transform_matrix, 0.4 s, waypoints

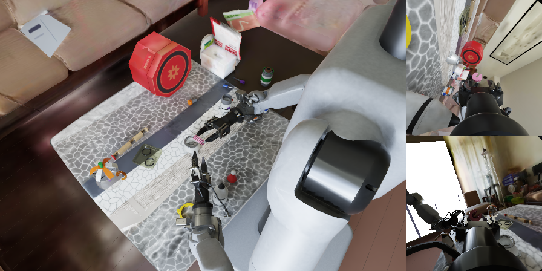R 380 9 179, 22 97 0, 93 -21 -29, 49. L 341 70 168, 66 -73 15, 22 38 90, 70. Camera 28 449 992, 36 -46 -82, -79 -62 0
right matrix: 0.284 0.933 0.223 0.380 -0.065 -0.213 0.975 0.009 0.957 -0.291 0.000 0.179; gripper: 0.049
left matrix: 0.716 0.217 0.664 0.341 0.563 0.384 -0.732 0.070 -0.413 0.898 0.152 0.168; gripper: 0.070

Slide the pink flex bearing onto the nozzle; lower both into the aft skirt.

right matrix: 0.295 0.925 0.240 0.333 0.152 -0.293 0.944 -0.017 0.943 -0.242 -0.227 0.162; gripper: 0.007
left matrix: 0.868 -0.145 0.475 0.343 0.489 0.088 -0.868 0.079 0.084 0.985 0.147 0.145
